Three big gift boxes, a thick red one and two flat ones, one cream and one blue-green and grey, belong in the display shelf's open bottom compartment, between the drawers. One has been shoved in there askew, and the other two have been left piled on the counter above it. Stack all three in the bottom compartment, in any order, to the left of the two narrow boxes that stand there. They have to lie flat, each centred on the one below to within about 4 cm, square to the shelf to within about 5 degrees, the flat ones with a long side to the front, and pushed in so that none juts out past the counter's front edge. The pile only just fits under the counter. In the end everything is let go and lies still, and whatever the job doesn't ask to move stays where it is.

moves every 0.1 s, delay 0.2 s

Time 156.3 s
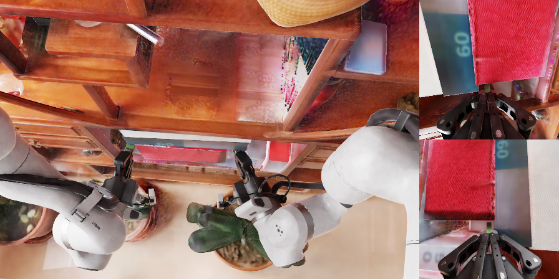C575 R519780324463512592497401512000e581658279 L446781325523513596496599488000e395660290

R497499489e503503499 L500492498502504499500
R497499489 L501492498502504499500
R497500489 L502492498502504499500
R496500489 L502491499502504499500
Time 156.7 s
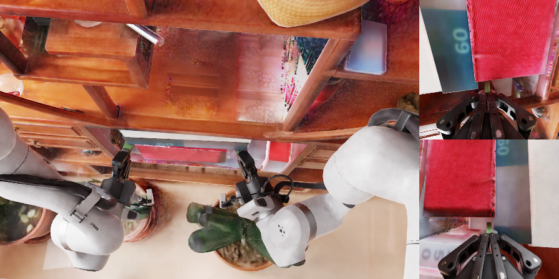C575 R520779324463512592497401511000e581658279 L445781325523513596496599488000e395660290

R496500489 L503491499502504499500e499496501
R496500490 L503492499502503499500e499496501
R496500491 L502494498
R496500493 L501496498
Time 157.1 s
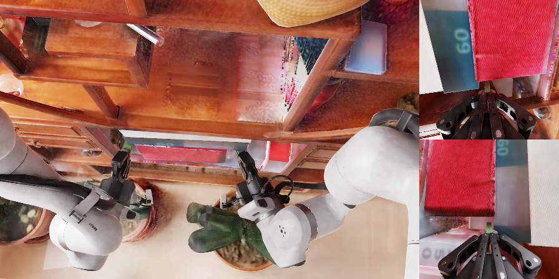C575 R520779323462512592497401511000e582658279 L446780325525511596496599490000e395660291

R496500495 L501498498
R496500497
R497501499
R497501500
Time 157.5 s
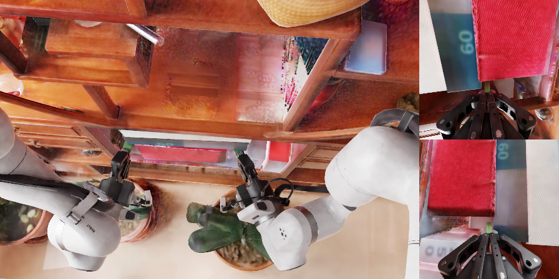C575 R519779321462512592496401511000e582658279 L446779325526511596496599490000e395659291

R498501501
R498501502
R498501502
R498501502
R498501502
R498501502
R498501502
R499501502
R499501489 L499500489499507500500
R500500476 L498500478498514500500
R501498464499499499514 L496499470496519501514
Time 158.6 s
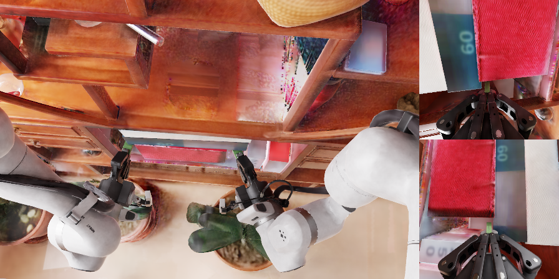C575 R519779321462511592496401510000e582659279 L446779324527510596496599490000e395659291

R504496456499498499506 L494497467495522502506
R509492455497492497523 L493491472494523503525
R513488458495487496515 L492487477493523504515
R515483461494484495538 L491484482492523505540
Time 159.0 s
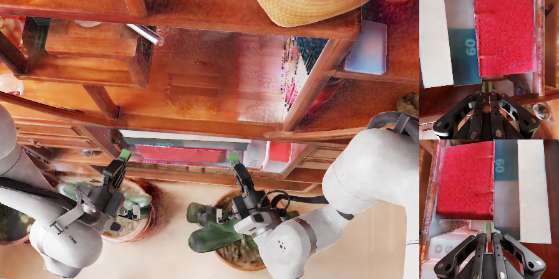C575 R516778311459511591496401510010e582659279 L444778315545512588493599490008e396655292

R516477465493482494528 L491483483492524506530
R514476467492481494540 L491483483492522506540
R512479470492482494530 L492486484492520505533
R510482474492485494521 L494489485493516505525
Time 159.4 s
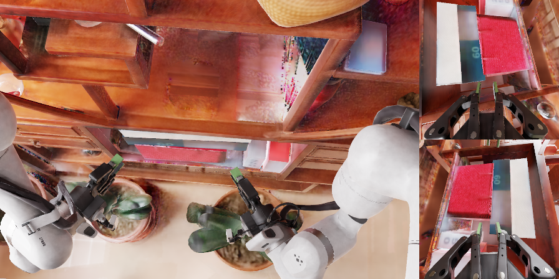C575 R518773300446515583491401512048e582653280 L440773310564519574485598488044e400645295

R509488481493490496511 L497494488494511503515
R509491483493491496523 L497496489495509503528
R510494485493492497521 L497498489495508503521
R511496486493493497517 L496499490496507503520
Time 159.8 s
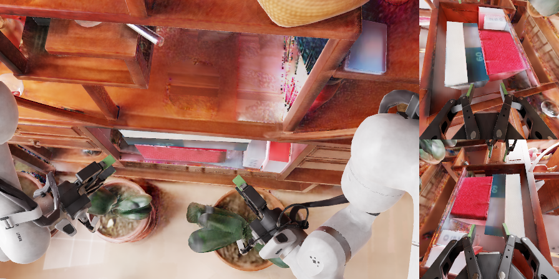C575 R518768294437519576486402513073e581644282 L438769308573523564481597487070e404638296

R511496488493494497507 L496499491496507503510
R511496488493494498500 L496499491496506503500
R511496489493494498500 L496499492496506503500
R511496489493494498500 L496499492496506503500
